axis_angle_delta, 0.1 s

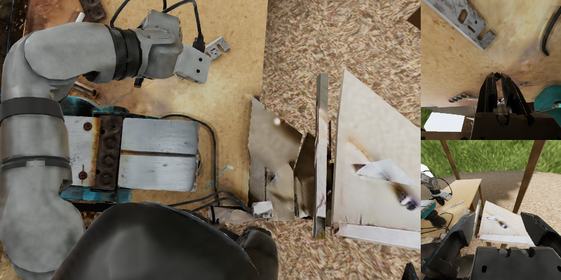R 167 -275 231, 88 40 -26, 40 -91 -4, 80. L 275 215 31, -8 20 -98, -96 -27 2, 11. Camera 108 10 761, 14 7 -99, 45 -89 0

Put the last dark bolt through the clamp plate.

right position: 0.0 0.0 0.0
left position: 0.1 -0.1 3.1; rotation: -0.99 -0.06 -0.12 12.4; gripper: 0.0
